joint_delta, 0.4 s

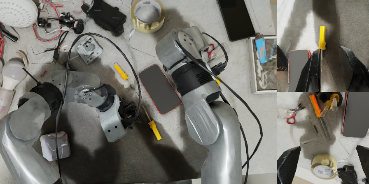R joints -120 -20 117 59 -88 -83 -39, 358 -101 149, 13 -8 -99, -51 85 -14, 74. L joints -105 49 -128 12 -33 -55 -38, 207 17 81, -39 -58 -71, -44 80 -41, 21. Camera 153 5 832, 18 0 -98, 1 -100 0

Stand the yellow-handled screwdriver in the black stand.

R482485545509442534428501 L507411501573406528416499
